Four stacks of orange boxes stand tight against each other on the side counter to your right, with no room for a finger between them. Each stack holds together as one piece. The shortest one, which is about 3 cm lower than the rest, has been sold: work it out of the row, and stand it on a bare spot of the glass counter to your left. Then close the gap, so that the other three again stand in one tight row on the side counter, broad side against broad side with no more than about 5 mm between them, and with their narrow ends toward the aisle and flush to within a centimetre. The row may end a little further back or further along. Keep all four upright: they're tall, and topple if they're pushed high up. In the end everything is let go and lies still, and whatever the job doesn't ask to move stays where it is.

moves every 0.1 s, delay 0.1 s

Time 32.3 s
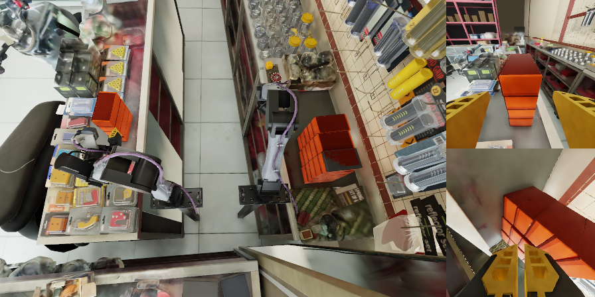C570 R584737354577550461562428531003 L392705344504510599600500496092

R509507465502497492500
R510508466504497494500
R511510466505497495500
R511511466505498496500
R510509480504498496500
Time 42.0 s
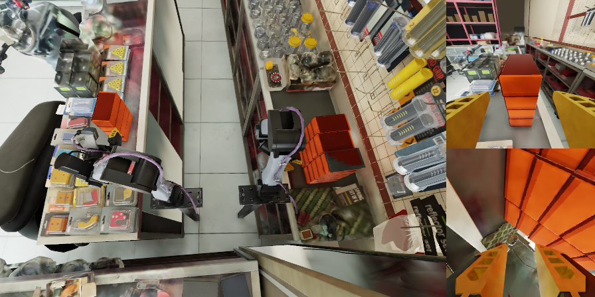C570 R585740318583544465555423532037 L392705344504510599600500496092

hold
hold
hold
hold
hold
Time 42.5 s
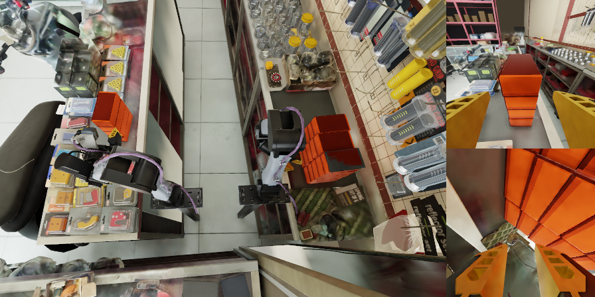C570 R585740318583544464555423532037 L392705344504510599600500496092

hold
hold
hold
hold
hold
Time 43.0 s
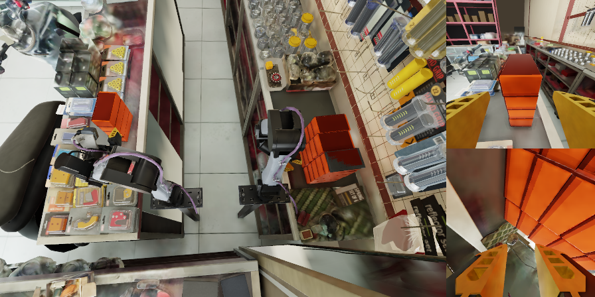C570 R585740318583544464555423532037 L392705344504510599600500496092

done
